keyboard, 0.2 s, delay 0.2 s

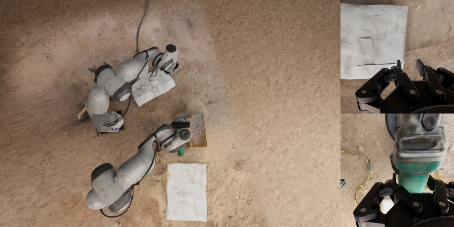R 78 1233 47, -1 100 -1, 100 1 1, 65. L 6 1272 609, 0 100 -1, 84 0 54, 39. Camera 1406, 0 98 19, 100 0 0

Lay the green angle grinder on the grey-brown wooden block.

R> d28 f1 w10 q1 x40 L> x1
